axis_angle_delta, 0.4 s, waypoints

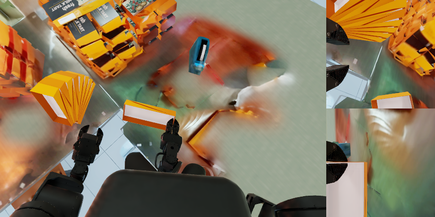R 294 -49 127, 76 -13 -63, 24 97 9, 2. L 257 302 175, 73 8 -68, -23 -90 -36, 37. Camera 150 1 973, 24 -1 -97, -2 -100 0

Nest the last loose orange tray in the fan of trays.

right position: 0.0 0.0 0.0; rotation: -0.13 -0.94 0.30 0.1; gripper: 0.0
left position: 3.9 -11.6 1.5; rotation: -0.98 -0.17 -0.04 17.3; gripper: 3.8
